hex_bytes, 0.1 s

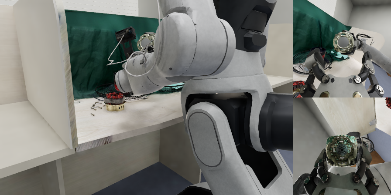R 2 15 919, -85 -2 -52, 22 89 -40, 95. L -12 30 855, 11 -36 93, 91 -34 -24, 118. Camera 298, 0 27 96, 100 -1 0

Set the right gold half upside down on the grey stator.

80080080080080080073C7F77F68B680D8057FC038
